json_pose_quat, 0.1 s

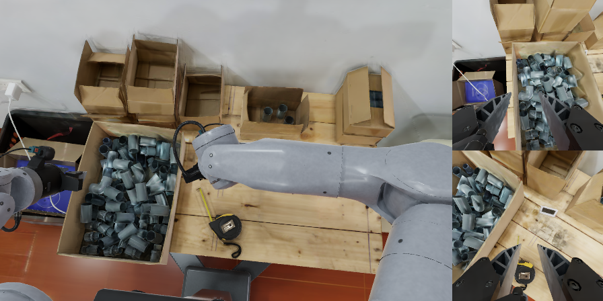R 343 34 169, 21 14 -97, 53 -85 0, 27. L 288 354 191, 46 -9 -89, -9 -99 5, 48. Camera 105 -31 942, 35 4 -94, 11 -99 0
{"right": {"position": [0.343, 0.034, 0.169], "rotation": [0.037, -0.953, -0.275, -0.121], "gripper": 0.027}, "left": {"position": [0.288, 0.354, 0.191], "rotation": [0.037, 0.970, -0.039, 0.236], "gripper": 0.048}}

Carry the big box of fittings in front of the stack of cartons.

{"right": {"position": [0.323, 0.055, 0.167], "rotation": [0.028, -0.969, -0.213, -0.124], "gripper": 0.028}, "left": {"position": [0.280, 0.362, 0.181], "rotation": [0.033, 0.976, -0.031, 0.212], "gripper": 0.043}}
